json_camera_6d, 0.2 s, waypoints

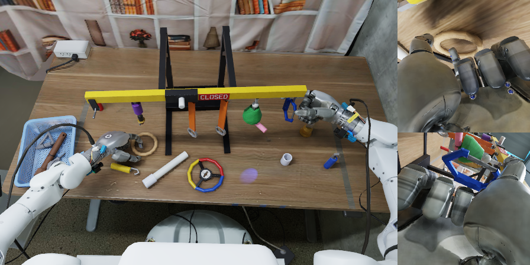R 280 -77 884, -95 25 -16, 28 60 -75, 71, tips -64 -119 238, -63 -203 236, -27 -142 137, -6 -144 132, 16 -145 128. L -222 75 1094, 49 44 75, 1 -87 50, 34, tips -50 148 227, -49 192 228, -21 153 128, -1 156 123, 20 157 118. Camera 1015, 0 -50 -87
{"right": {"position": [0.280, -0.077, 0.884], "rotation": [0.097, 0.760, 0.642, 0.281, 0.598, -0.750], "gripper": 0.071, "thumb": [-0.064, -0.119, 0.238], "index": [-0.063, -0.203, 0.236], "middle": [-0.027, -0.142, 0.137], "ring": [-0.006, -0.144, 0.132], "little": [0.016, -0.145, 0.128]}, "left": {"position": [-0.222, 0.075, 1.094], "rotation": [-0.870, 0.237, 0.433, 0.013, -0.866, 0.500], "gripper": 0.034, "thumb": [-0.050, 0.148, 0.227], "index": [-0.049, 0.192, 0.228], "middle": [-0.021, 0.153, 0.128], "ring": [-0.001, 0.156, 0.123], "little": [0.020, 0.157, 0.118]}}

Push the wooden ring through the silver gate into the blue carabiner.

{"right": {"position": [0.279, -0.075, 0.884], "rotation": [0.098, 0.759, 0.643, 0.285, 0.598, -0.749], "gripper": 0.074, "thumb": [-0.064, -0.120, 0.238], "index": [-0.063, -0.203, 0.236], "middle": [-0.027, -0.142, 0.137], "ring": [-0.006, -0.144, 0.132], "little": [0.016, -0.145, 0.128]}, "left": {"position": [-0.217, 0.076, 1.098], "rotation": [-0.866, 0.241, 0.437, 0.008, -0.868, 0.496], "gripper": 0.036, "thumb": [-0.050, 0.148, 0.227], "index": [-0.049, 0.192, 0.228], "middle": [-0.021, 0.153, 0.127], "ring": [-0.001, 0.156, 0.123], "little": [0.020, 0.157, 0.118]}}
